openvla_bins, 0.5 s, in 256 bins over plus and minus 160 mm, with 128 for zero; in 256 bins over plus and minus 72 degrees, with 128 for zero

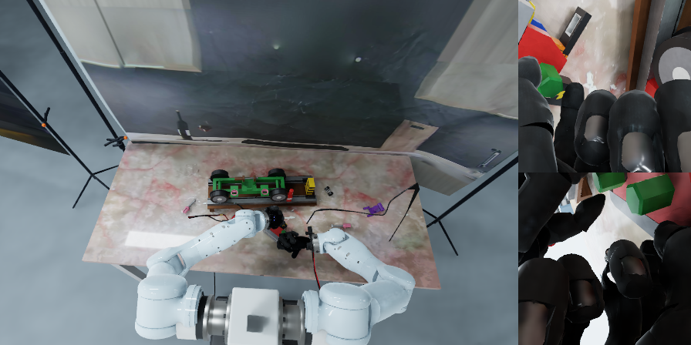R 96 314 1263, -46 9 88, 89 7 45, 0, tips -11 -137 199, 4 -142 175, -6 -127 125, 12 -123 117, 18 -112 91. L 63 232 1287, 0 53 85, 81 -50 31, 29, tips -10 128 210, 7 154 199, 4 121 123, 13 120 110, 29 119 94. Camera 1274, 0 -54 -84

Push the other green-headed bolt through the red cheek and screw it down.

128 128 128 128 128 128 0 128 128 128 128 128 128 128 128 128 128 128 128 128 128 128 130 131 133 127 88 67 88 128 128 128 128 128 128 128 128 128 128 128 128 128 128 128
